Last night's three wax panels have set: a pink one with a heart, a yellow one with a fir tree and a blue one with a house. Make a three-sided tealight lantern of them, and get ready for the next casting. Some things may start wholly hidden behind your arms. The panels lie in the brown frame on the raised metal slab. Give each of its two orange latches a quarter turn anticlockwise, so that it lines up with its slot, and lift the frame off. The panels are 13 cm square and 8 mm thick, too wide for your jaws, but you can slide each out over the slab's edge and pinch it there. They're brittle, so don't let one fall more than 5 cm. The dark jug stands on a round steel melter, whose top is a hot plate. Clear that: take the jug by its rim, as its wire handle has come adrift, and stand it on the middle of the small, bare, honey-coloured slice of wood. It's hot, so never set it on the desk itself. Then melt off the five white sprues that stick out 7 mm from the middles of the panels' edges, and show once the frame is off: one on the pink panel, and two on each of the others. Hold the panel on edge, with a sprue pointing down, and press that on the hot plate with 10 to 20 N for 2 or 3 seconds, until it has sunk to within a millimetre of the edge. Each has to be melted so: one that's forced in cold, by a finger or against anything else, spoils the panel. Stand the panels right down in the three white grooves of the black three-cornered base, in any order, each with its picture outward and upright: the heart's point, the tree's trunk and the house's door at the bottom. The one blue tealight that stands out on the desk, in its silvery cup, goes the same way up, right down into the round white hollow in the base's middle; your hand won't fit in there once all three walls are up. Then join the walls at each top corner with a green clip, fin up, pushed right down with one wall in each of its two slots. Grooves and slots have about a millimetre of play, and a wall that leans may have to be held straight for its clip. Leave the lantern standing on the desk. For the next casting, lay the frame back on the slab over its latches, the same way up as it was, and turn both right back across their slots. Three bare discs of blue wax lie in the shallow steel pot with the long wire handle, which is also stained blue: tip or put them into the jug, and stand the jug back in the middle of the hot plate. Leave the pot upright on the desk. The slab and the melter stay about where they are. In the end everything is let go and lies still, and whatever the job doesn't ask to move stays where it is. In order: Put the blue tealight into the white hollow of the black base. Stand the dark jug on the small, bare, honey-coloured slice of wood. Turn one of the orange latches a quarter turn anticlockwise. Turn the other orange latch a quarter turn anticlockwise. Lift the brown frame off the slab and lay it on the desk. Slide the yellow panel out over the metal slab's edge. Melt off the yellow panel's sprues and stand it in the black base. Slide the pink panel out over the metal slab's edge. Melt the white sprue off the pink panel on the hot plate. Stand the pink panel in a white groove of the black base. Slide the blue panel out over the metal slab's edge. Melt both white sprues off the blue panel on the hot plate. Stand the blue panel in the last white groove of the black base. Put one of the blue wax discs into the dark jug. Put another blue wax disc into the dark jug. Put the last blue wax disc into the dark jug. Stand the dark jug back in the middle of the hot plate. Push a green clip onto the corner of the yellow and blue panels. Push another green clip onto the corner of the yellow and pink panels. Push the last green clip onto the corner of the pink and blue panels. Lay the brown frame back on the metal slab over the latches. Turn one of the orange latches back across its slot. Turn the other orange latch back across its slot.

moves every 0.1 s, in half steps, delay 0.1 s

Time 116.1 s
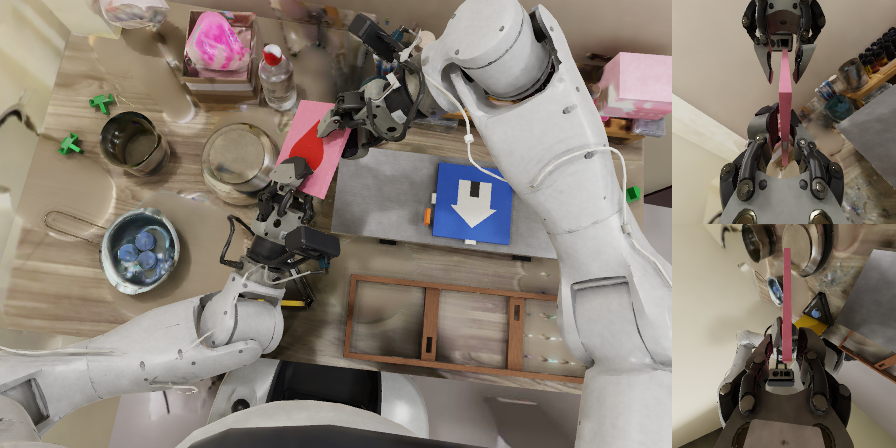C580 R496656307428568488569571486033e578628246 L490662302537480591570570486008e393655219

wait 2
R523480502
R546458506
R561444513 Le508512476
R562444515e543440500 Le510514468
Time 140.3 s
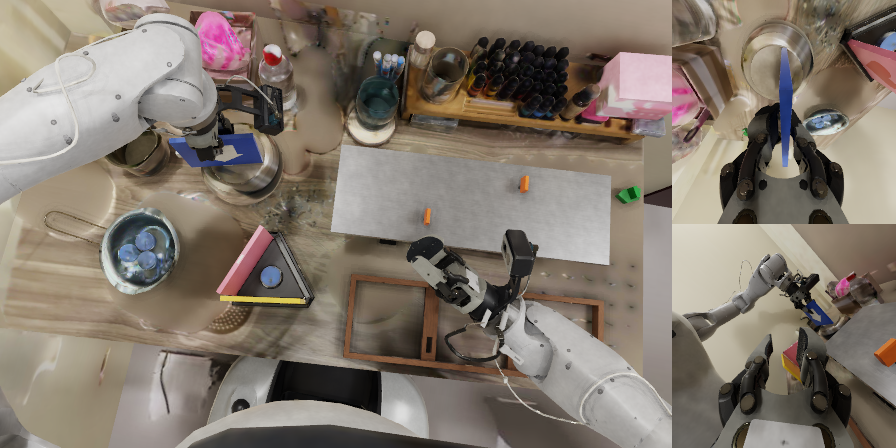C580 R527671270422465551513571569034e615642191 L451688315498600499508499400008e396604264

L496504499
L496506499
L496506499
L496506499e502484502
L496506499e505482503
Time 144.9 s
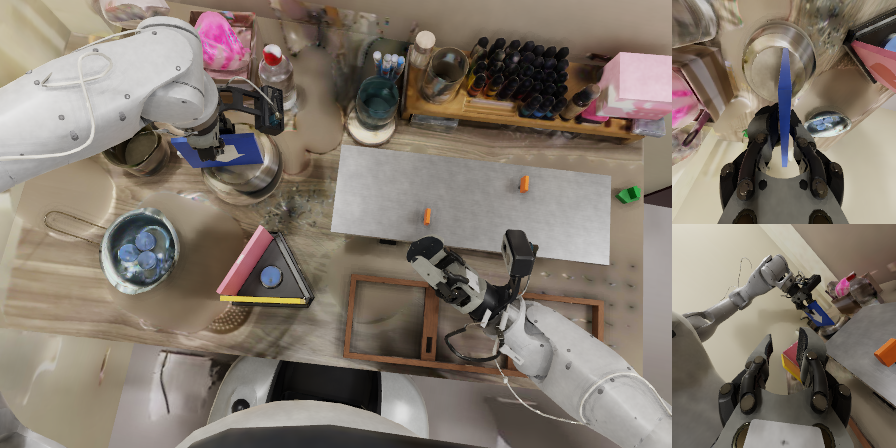C580 R527671270422465551513571569034e615642191 L451690315498600500508500400008e398598266

L495506495
L495506495500500498492
L495506495
L495506495
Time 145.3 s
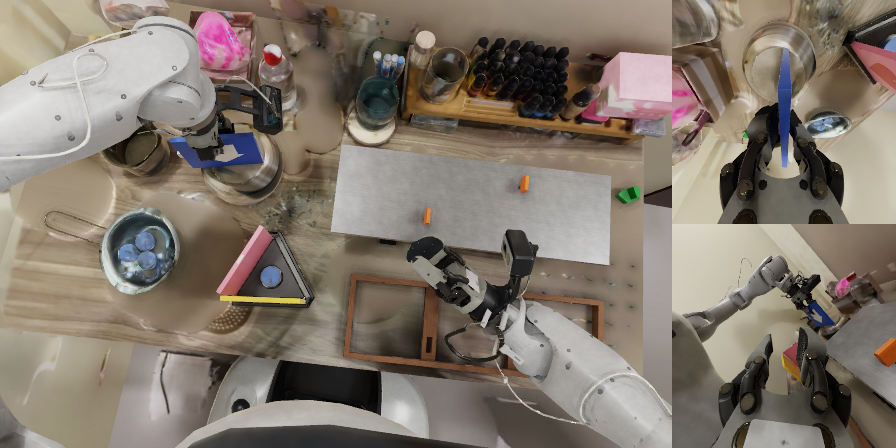C580 R527671270422465551513571569034e615642191 L451690315500600500508500400008e398598265

L495506495
L495504495
L495500495
L495498495
L495496495
L497494496
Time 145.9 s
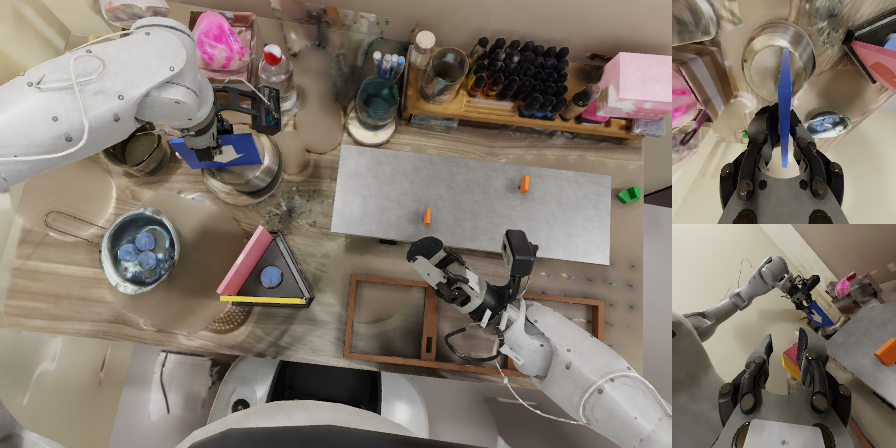C580 R527671270422465551513571569034e615642191 L450690315500600500508500400008e397598265

L500492498
L500466500500500498492
L500442500
L501446504508496488492
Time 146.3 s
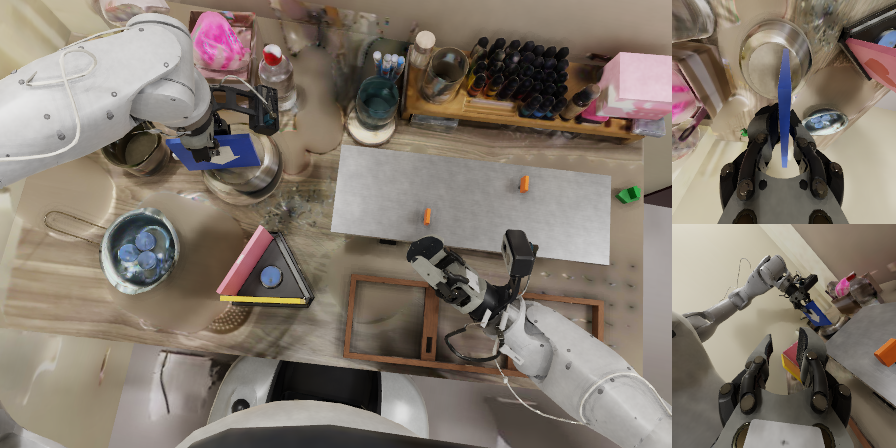C580 R527671270422465551513571569034e615642191 L449686314500600498508498400008e395597264

L502462502512492479492
L496484499518486466492
L498496498524480453492
L490506492526476446492
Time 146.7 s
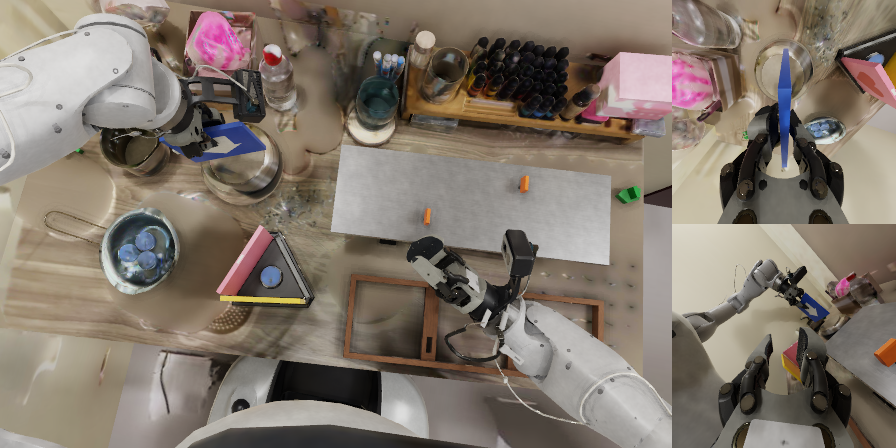C580 R527671270422465551513571569034e615642191 L450680315520598510517507402008e385596255

L490506490528476444492
L490506488526476444492
L490508488526476446492
L487512486526476446492
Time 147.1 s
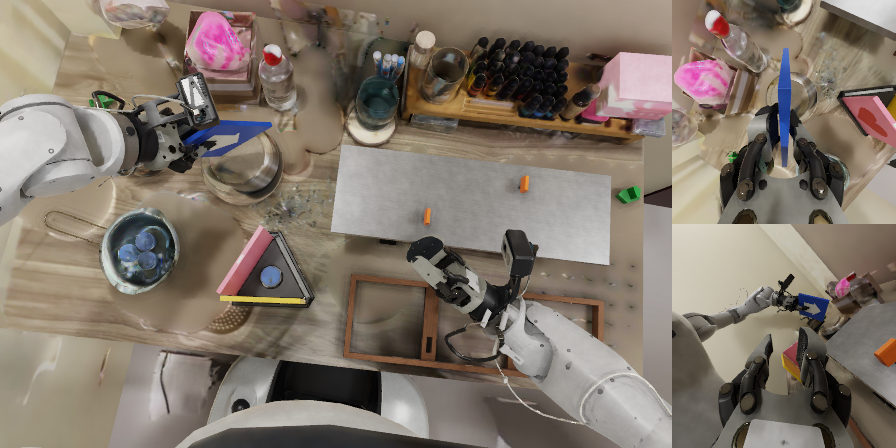C580 R527671270422465551513571569034e615642191 L450680315553577536539516409008e371600236

L489512484524476445492
L489514486524476445492
L487518486525476447492
L487520486523476447492
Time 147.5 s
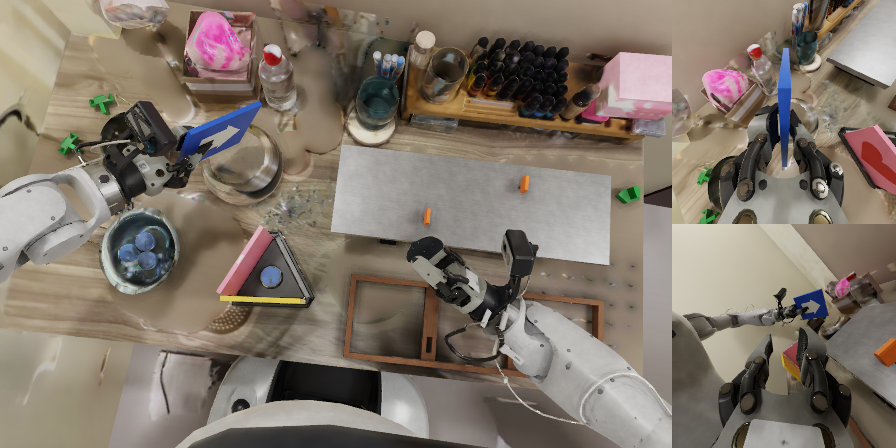C580 R527671270422465551513571569034e615642191 L448680315569539560561513422008e368603229

L491520485523478447492
L493528487517484460492
L496536491511488471492e526564528
L497548496507494484492e524560518
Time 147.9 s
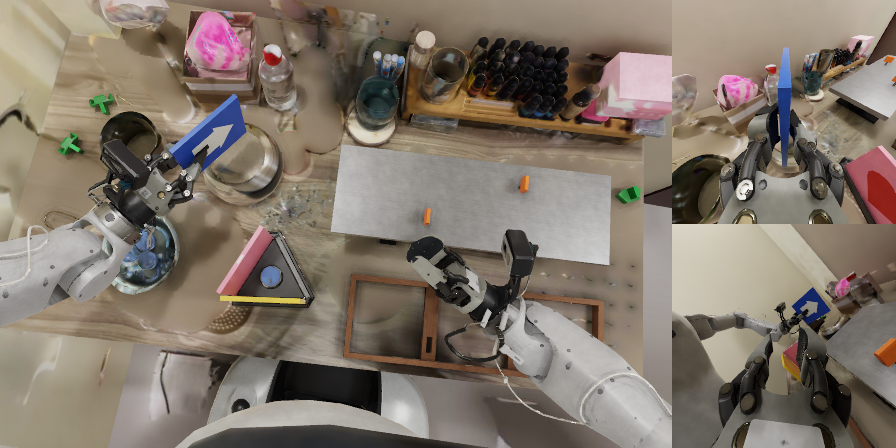C580 R527671270422465551513571569034e615642191 L446683313567505574574502433008e373612236

L500560498503496493492
L500538500
L502510502
L499496504
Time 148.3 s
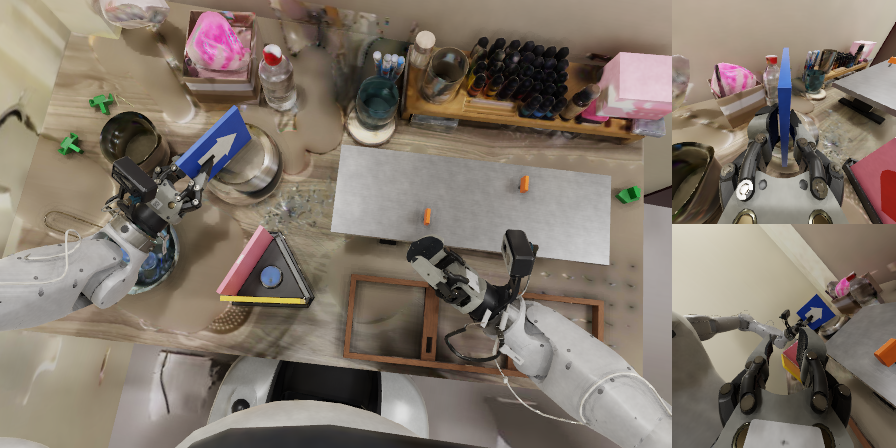C580 R527671270422465551513571569034e615642191 L446691312566500575575499434008e377621239

L499496504
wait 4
L500504500500498500492
L500512498500494500492
L502512498
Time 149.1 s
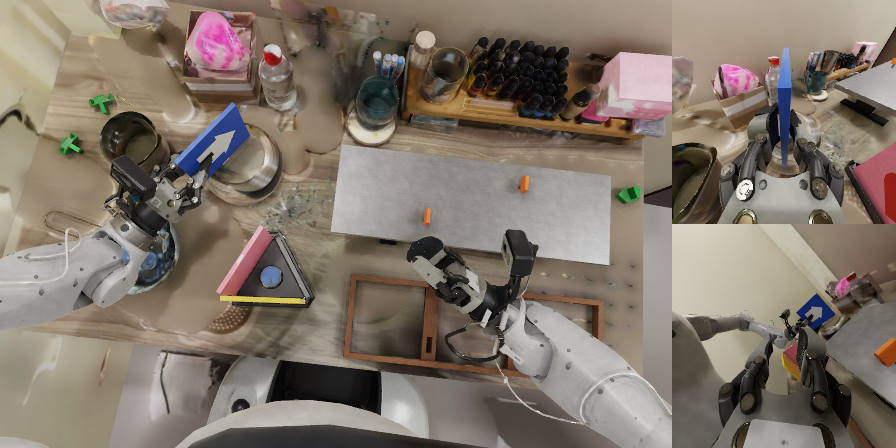C580 R527671270422465551513571569034e615642191 L446691313564499577577500436008e377622239

L501510496
L500508498
L502508498
L502508498
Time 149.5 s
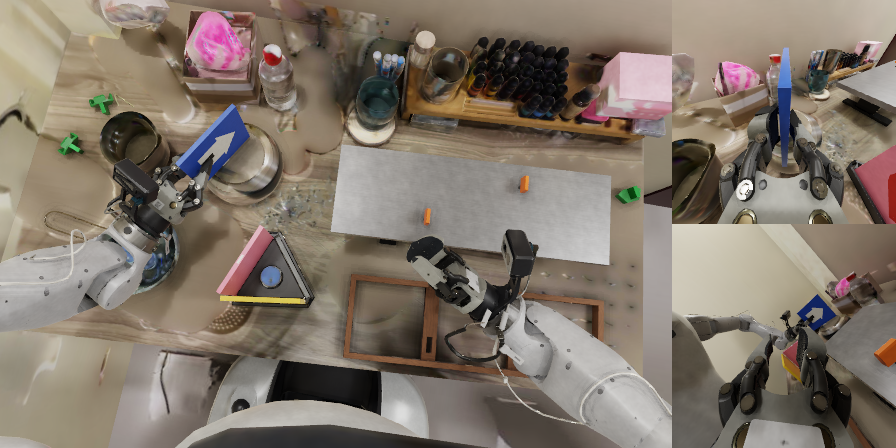C580 R527671270422465551513571569034e615642191 L446692313563499577577500437008e378623240

L500508498
L500508498
L499508496
L499510496
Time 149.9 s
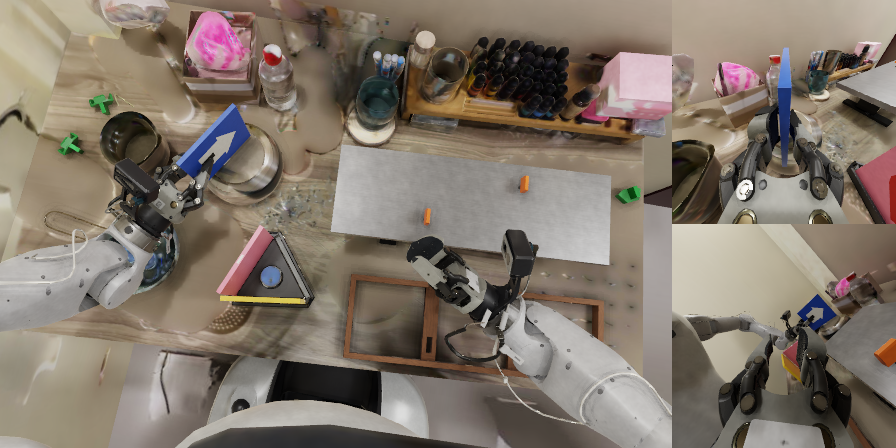C580 R527671270422465551513571569034e615642191 L446692313563498577577500437008e378623240

L499510496
L499510496
L499510496
L499512496
L499512496
L499510496
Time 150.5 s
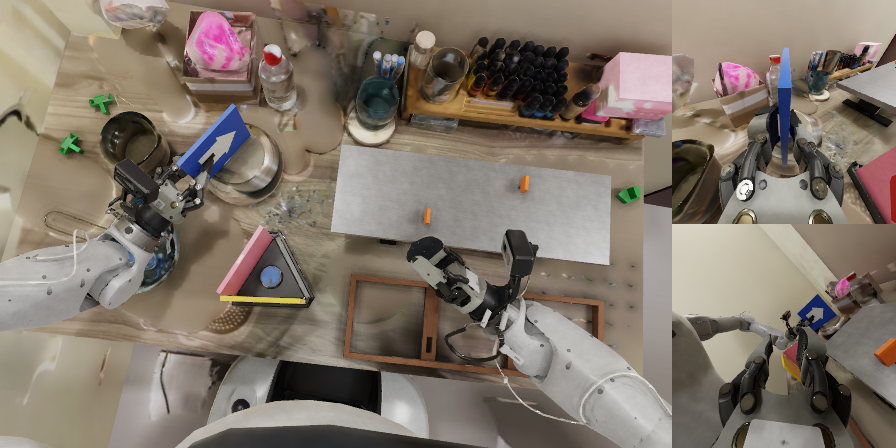C580 R527671270422465551513571569034e615642191 L446693313563498577577500437008e378624240

L500510498
L499510496
L499512496
L499512496
L499512496
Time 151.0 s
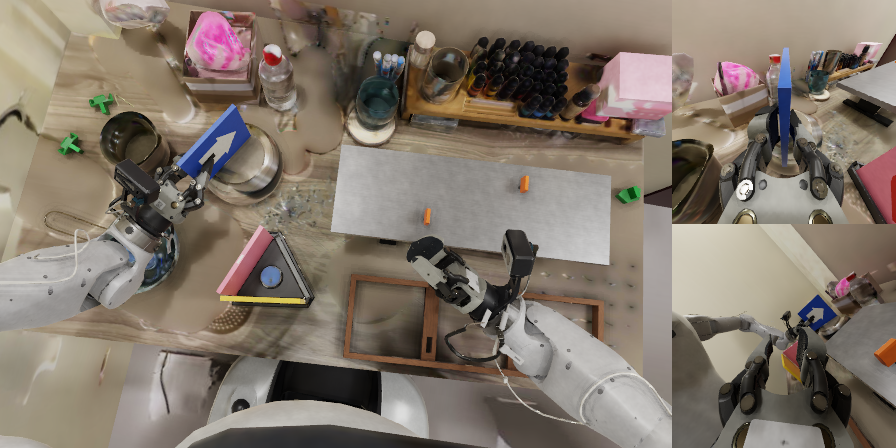C580 R527671270422465551513571569034e615642191 L446693313563498577577500437008e378624240

L499512496
L499512496
L499512496
L499512496
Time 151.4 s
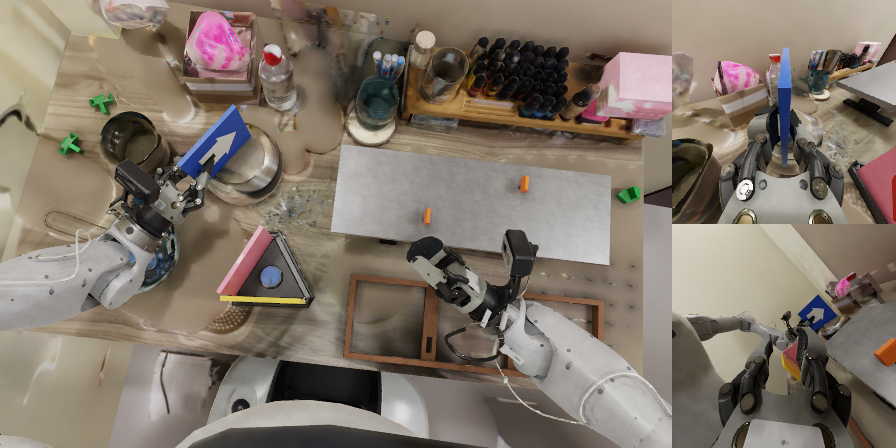C580 R527671270422465551513571569034e615642191 L446693313563498577577500437008e379624240

L499512496
L499510496
L499510496
L499512496
L499510496
L499510496
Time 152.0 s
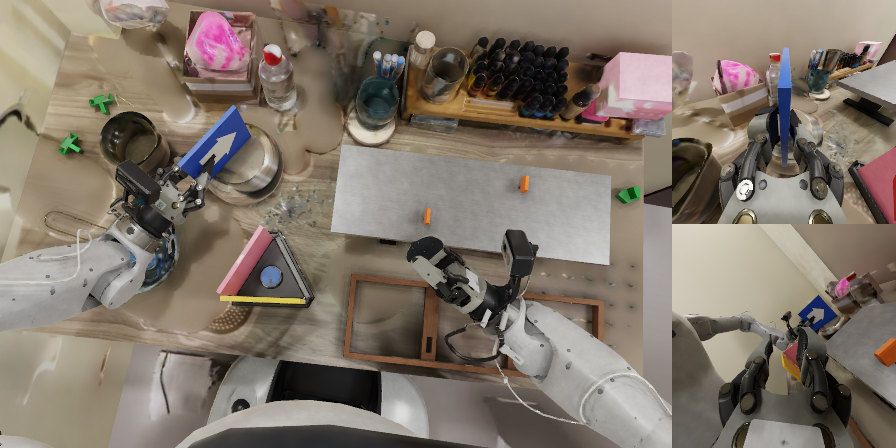C580 R527671270422465551513571569034e615642191 L446694313563498577577500437008e379625240

L499510496
L499510496
L499508496
L499508496
L499508496
L499508496
L499508496
L499508496
L499508496
L499508496
L499508496
L499508496
L499508496
L499508496
L499508496
L499508496
L499508496
L499508496
L499508496
L499508496
L499508496
L499508496
L499508496
R494486513515494491500 L499508496
R491472526530490484500 L500508498
R487452547549486477500 L500508498496500503492
R480444557560482472500 L502508498
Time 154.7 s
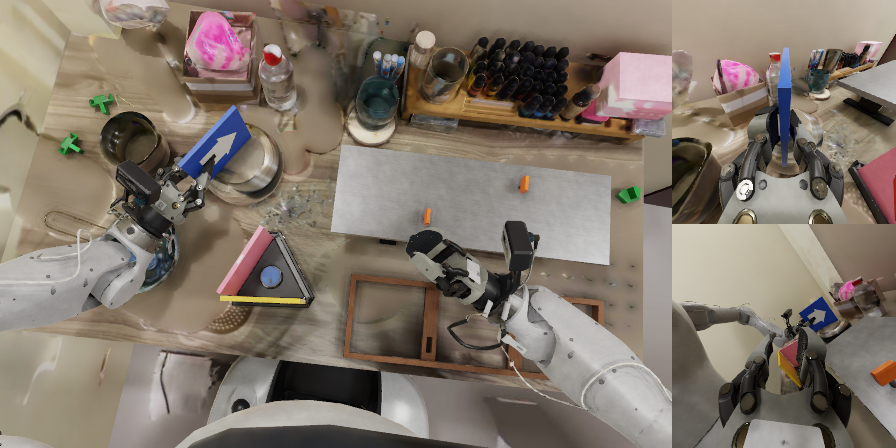C580 R526669273416465541514559579034e614642194 L446694313563498577577500437008e379625240

R480434565566480471500 L502508498
R480434565565480469500 L502508498497502505492
R478438565565480469500 L502508498495502505492
R477446563565478467500 L499506496
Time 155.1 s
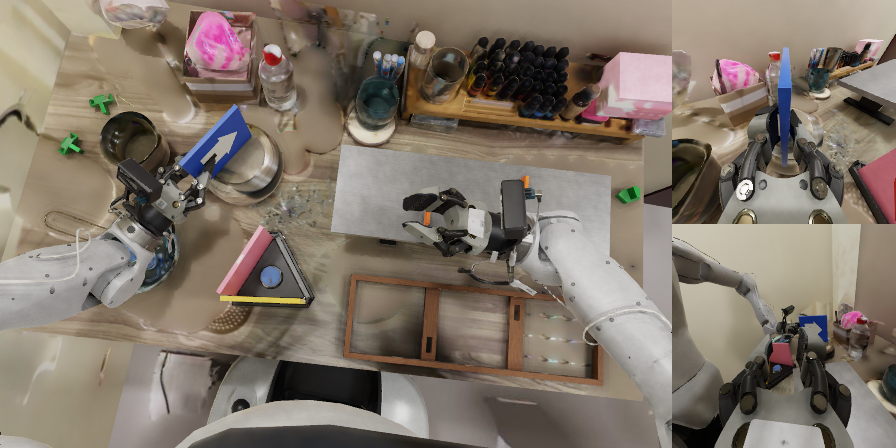C580 R522658284405473514510515598034e610640209 L446694313564499577577500436008e379624240

R475462562563478468500 L499504496
R475472564563478470500 L499500496
R475482564563480470500e445440596 L499498494
R473488562563480468500e440428591 L499494496
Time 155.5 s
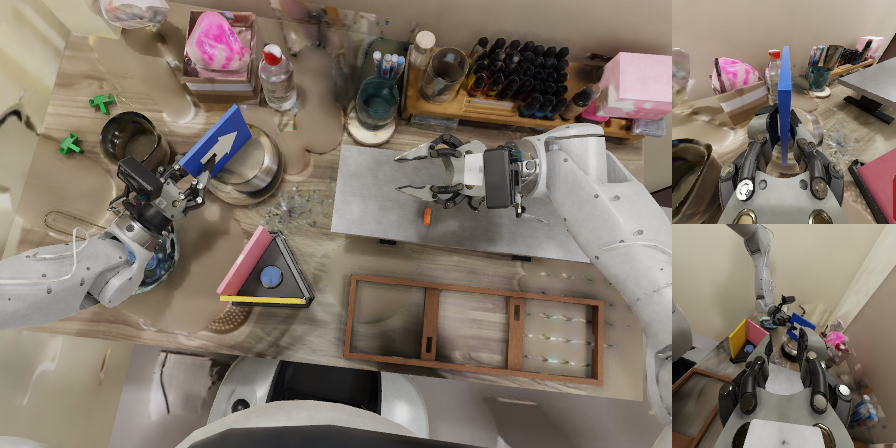C580 R518653295401496491492470595034e602632228 L446694313564501577577500436008e378623240

R475496560565478465500 L501492496
R473494560563478468500 L502490498
R475494552552482472500 L504462499
R478492543543484478500 L506436499504502499492
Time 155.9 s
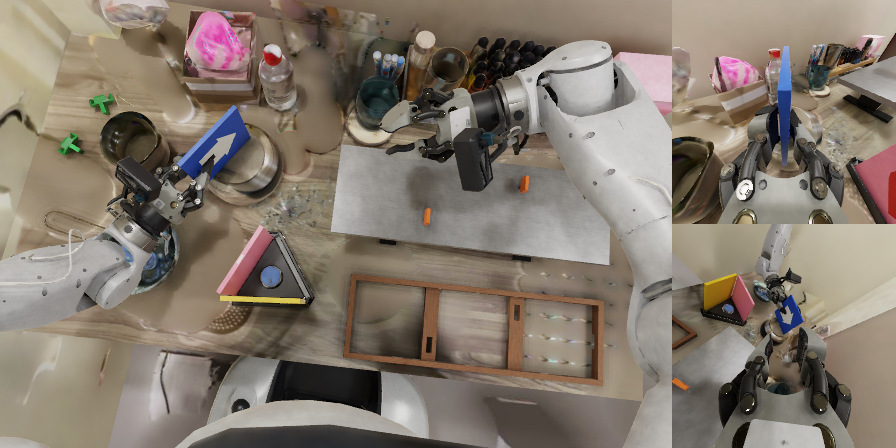C580 R515653307405525481469436570034e591620242 L446693313564503577577500436008e377622239

R488496523522490488500 L522430498516506499492
R491496508506498497500 L538438495527512501492
L571442489542522504492
L591442485556528506492
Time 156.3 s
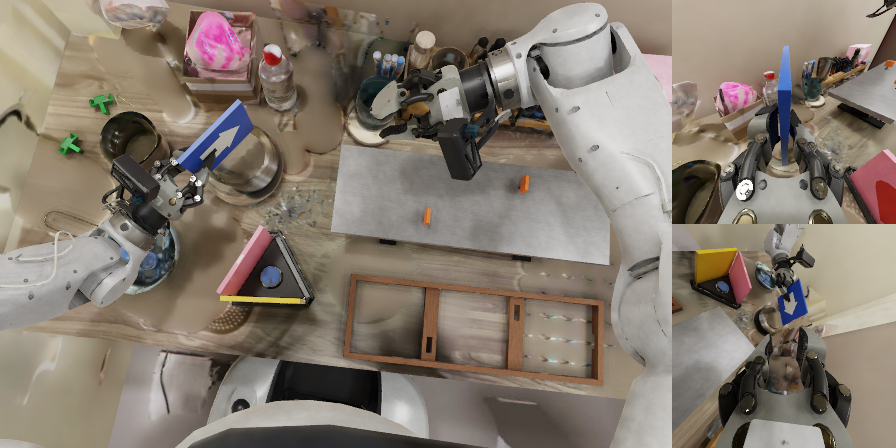C580 R512652311408535480460430559034e585615247 L451682311568494573573510432008e376619239

L605442482562532505492
Re500488502 L605442484564534506492e541540535
Re500488502 L605440484567534508492e545536534
L597442486566530506492
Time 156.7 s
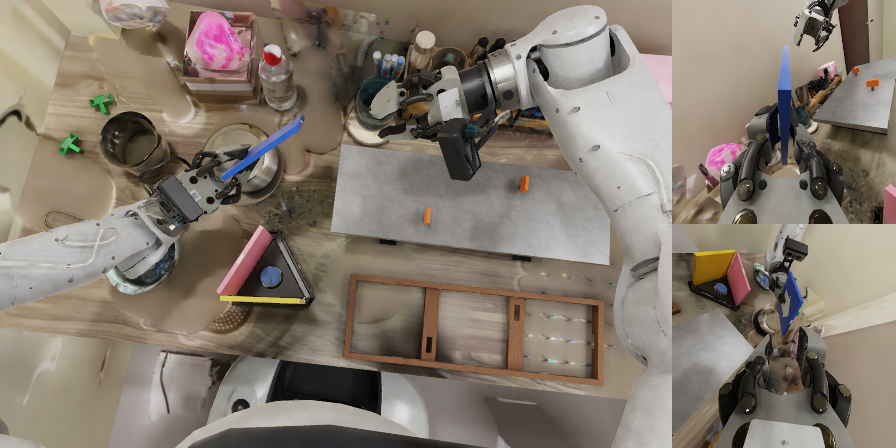C580 R512652311408534480461430560034e585615247 L472671307584471546555546430008e383625246

L581454487552526504492
L564460492539520503492
L532476496521510502492
L512488500508504500492
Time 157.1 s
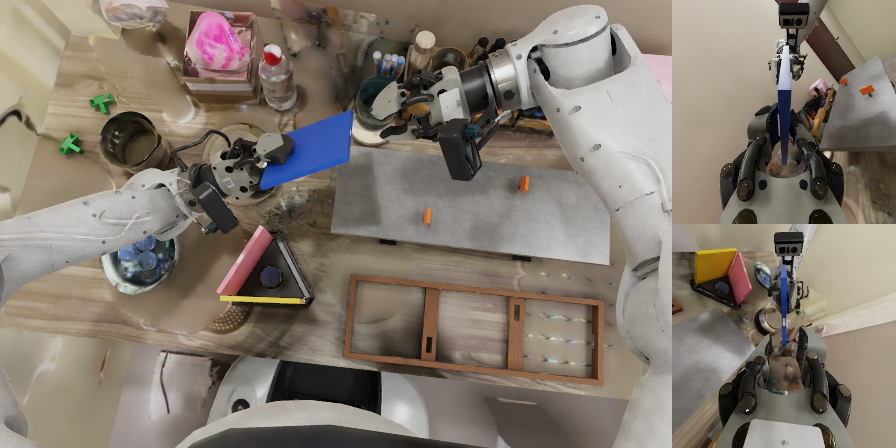C580 R513653311408535480461430559034e585614247 L487663305590463521542569441008e391628253

hold
L500496498
L501496496
L501496496
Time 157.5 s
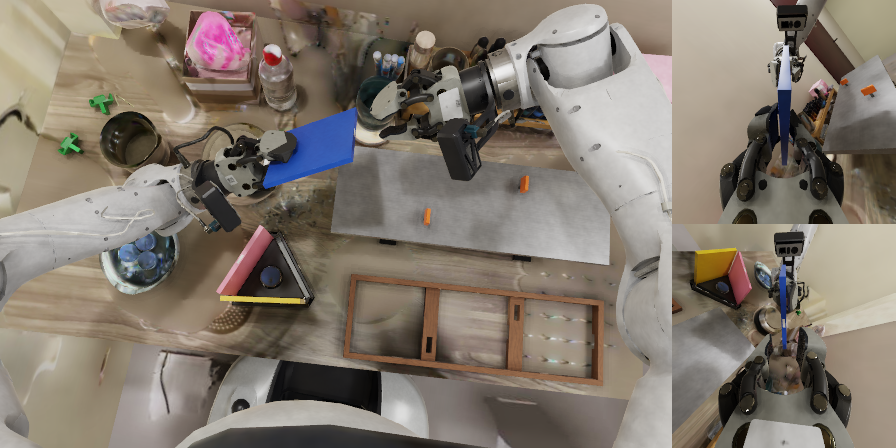C580 R512652311408535480461430559034e585614247 L487662305591463520541570442008e392628254

L502496498
L502496498
L502496498
L502496498
L501496496
L500496498
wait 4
R483506495
R466512490502500500500
R459514485
R461516485500502500500
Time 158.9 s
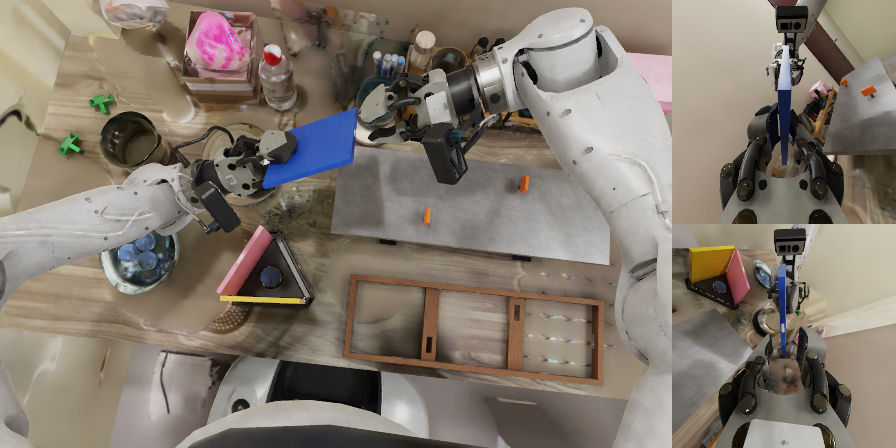C580 R508654310409536481460429558034e585615247 L487662305591463520541570442008e392628254

R461518487
R461516485
R461518487498502500500
R457516486
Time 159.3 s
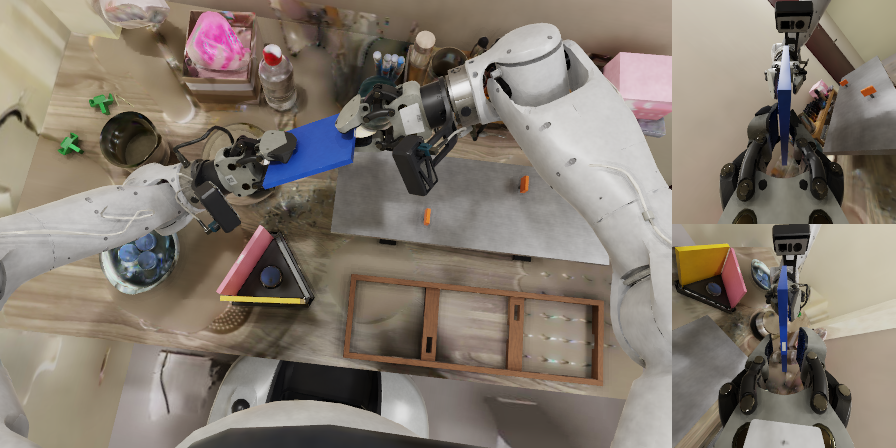C580 R500657308409536483461429558034e585617246 L487662305591463519541570442008e392628254

R473510489500500500465
R491504494500500500465
R500500500498500500478
R502500502498500500492
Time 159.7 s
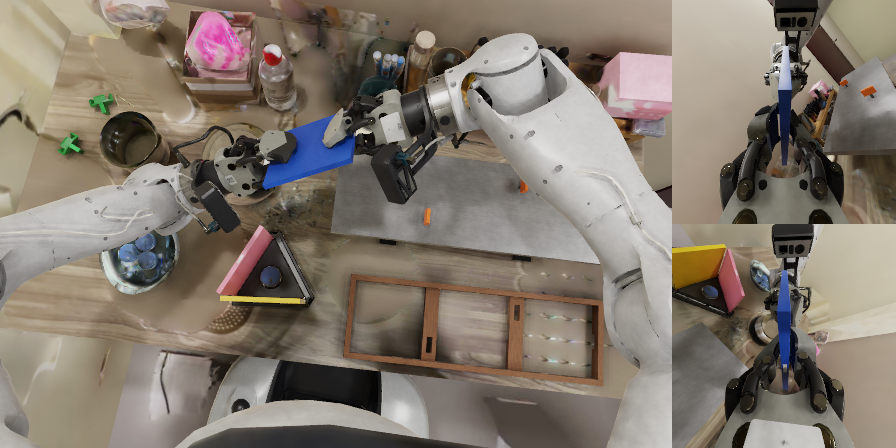C580 R495659306409537483460429558009e584618246 L487662305591463519541570442008e392628254

R502500502500500500492
R502502502500502500492
hold
hold
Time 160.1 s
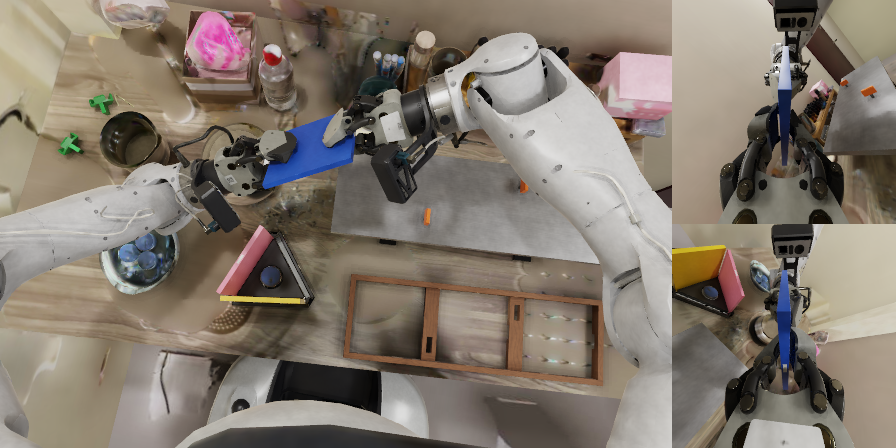C580 R495659306409537483460429558009e584618246 L487662305591463519541570442008e392628254

hold
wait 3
L500502500500500500527
L500502500500500500527
L500500500500500500521
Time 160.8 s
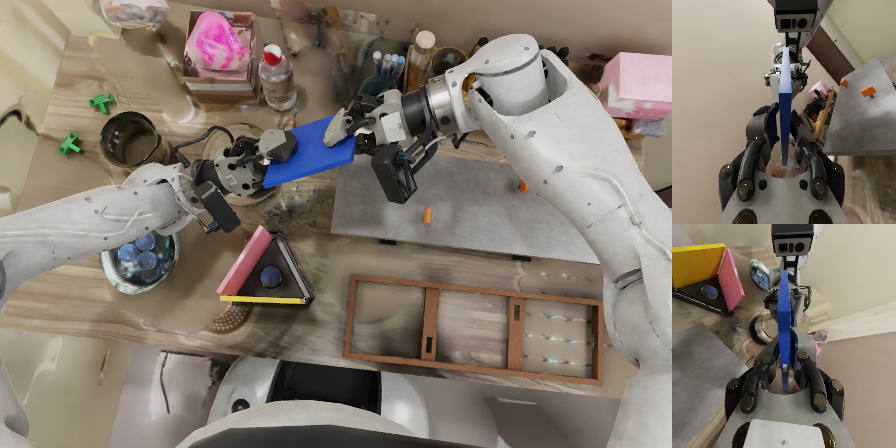C580 R495659306409537483461429559009e584618246 L488662305591463519541570442021e392628254

L500500500500498500505
L498502500
L498502500
hold
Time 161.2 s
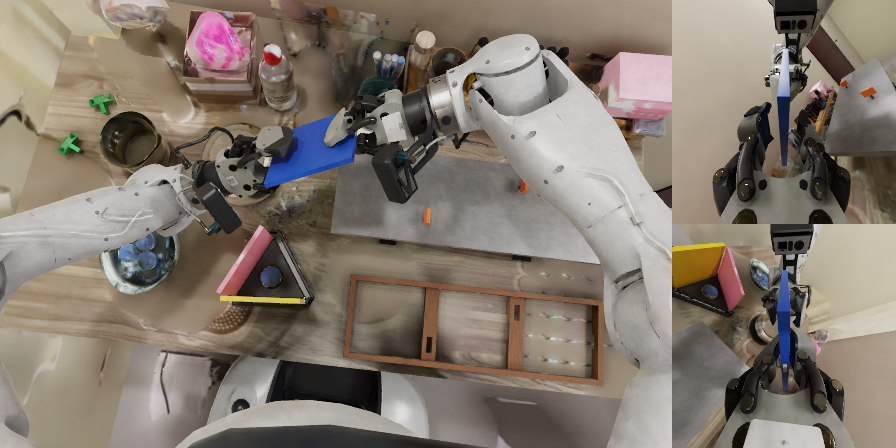C580 R495659306409537483461429559009e585618246 L488662304591463519541570442033e391628253

L464514495
L430528487
L412540488
L414540486
R495512485508490490492 L450526493e485516472
